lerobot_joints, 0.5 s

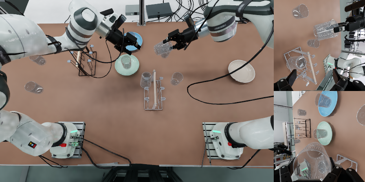R joints 12 7 11 -122 68 128 -24, 503 -138 283, -3 80 -59, -1 -59 -80, 79. L joints -28 8 -2 -114 -61 118 19, 434 49 327, -25 -75 -61, -17 -58 79, 89. Camera -10 29 936, 32 2 -95, 0 -100 -2
{"right_j1.pos": 12.4, "right_j2.pos": 6.9, "right_j3.pos": 11.2, "right_j4.pos": -122.0, "right_j5.pos": 68.2, "right_j6.pos": 128.1, "right_j7.pos": -23.7, "right_grip.pos": 89, "left_j1.pos": -28.5, "left_j2.pos": 8.5, "left_j3.pos": -2.4, "left_j4.pos": -114.2, "left_j5.pos": -61.1, "left_j6.pos": 117.7, "left_j7.pos": 19.2, "left_grip.pos": 100}

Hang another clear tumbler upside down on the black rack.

{"right_j1.pos": 11.2, "right_j2.pos": 7.8, "right_j3.pos": 12.9, "right_j4.pos": -125.4, "right_j5.pos": 94.6, "right_j6.pos": 118.4, "right_j7.pos": -42.8, "right_grip.pos": 45, "left_j1.pos": -22.2, "left_j2.pos": 11.5, "left_j3.pos": -1.7, "left_j4.pos": -120.0, "left_j5.pos": -89.1, "left_j6.pos": 111.7, "left_j7.pos": 38.5, "left_grip.pos": 100}
